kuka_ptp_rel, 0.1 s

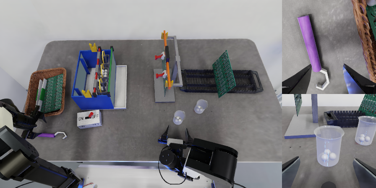R joints 66 112 15 65 72 31, 253 -141 49, 97 -14 -19, -14 -99 0, 78. L joints 46 97 67 -58 10 -34, 233 497 71, 12 -10 -99, 97 -18 13, 45. Camera -7 5 870, 47 4 -88, 4 -100 -2

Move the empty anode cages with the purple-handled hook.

L: PTP_REL {A1 0.20, A2 0.52, A3 0.29, A4 -0.50, A5 0.00, A6 -0.12}
L: GRIP(45.8)
